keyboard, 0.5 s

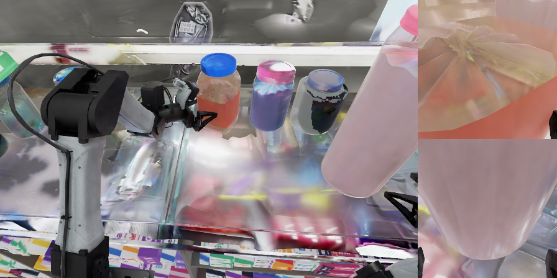R 436 477 285, -45 41 79, 87 0 49, 98. L -29 471 599, 86 18 47, 47 3 -88, 98. Camera 568, -3 72 69, 100 4 0

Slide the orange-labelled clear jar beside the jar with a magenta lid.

R> x1 L> d14 w1
